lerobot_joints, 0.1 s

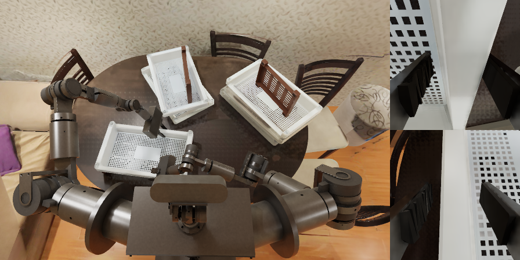R joints 136 -106 -146 -64 33 68 -6, 219 234 111, 9 67 -74, 99 -14 0, 44. L joints -21 68 78 -92 10 -21 87, 491 196 80, -5 -37 -93, 99 -13 0, 44. Camera -126 -25 1325, 45 2 -89, 2 -100 -2
{"right_j1.pos": 136.2, "right_j2.pos": -106.5, "right_j3.pos": -146.1, "right_j4.pos": -64.2, "right_j5.pos": 32.6, "right_j6.pos": 67.8, "right_j7.pos": -6.0, "right_grip.pos": 46, "left_j1.pos": -20.7, "left_j2.pos": 68.5, "left_j3.pos": 78.5, "left_j4.pos": -92.0, "left_j5.pos": 9.8, "left_j6.pos": -21.4, "left_j7.pos": 86.8, "left_grip.pos": 45}

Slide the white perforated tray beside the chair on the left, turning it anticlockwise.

{"right_j1.pos": 136.2, "right_j2.pos": -106.5, "right_j3.pos": -146.1, "right_j4.pos": -64.2, "right_j5.pos": 32.6, "right_j6.pos": 67.8, "right_j7.pos": -5.9, "right_grip.pos": 83, "left_j1.pos": -20.7, "left_j2.pos": 68.3, "left_j3.pos": 78.4, "left_j4.pos": -91.9, "left_j5.pos": 10.0, "left_j6.pos": -21.7, "left_j7.pos": 87.1, "left_grip.pos": 0}
